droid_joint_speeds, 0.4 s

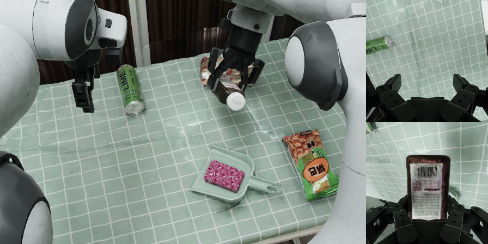R joints -8 34 7 -93 18 94 -50, 552 -187 151, -49 39 -78, -16 -92 -36, 57. L joints -9 -9 -6 -129 -1 120 42, 478 127 294, 0 0 -100, -98 20 1, 85. Camera -145 49 1019, 58 -10 -81, -18 -98 0

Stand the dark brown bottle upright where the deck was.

[0.00, 0.10, 0.07, 0.02, 0.29, -0.11, 0.31, 0.79, 0.00, 0.00, 0.00, 0.00, 0.00, 0.00, 0.00, 0.00]
